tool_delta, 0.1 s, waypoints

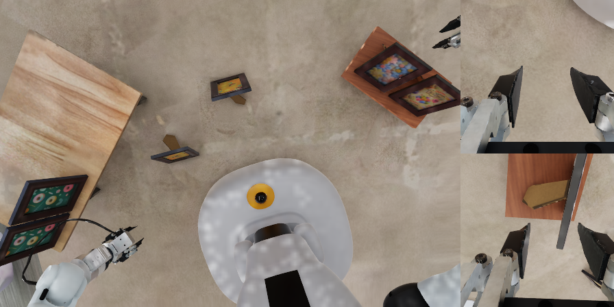R 555 796 144, -12 98 -18, -41 -22 -88, 45. L -324 856 -466, 29 95 -6, 60 -23 -77, 44. Camera 1162, -1 98 -21, 100 1 0

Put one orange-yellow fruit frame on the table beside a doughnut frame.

R500500500500500500501 L538495521501504500501
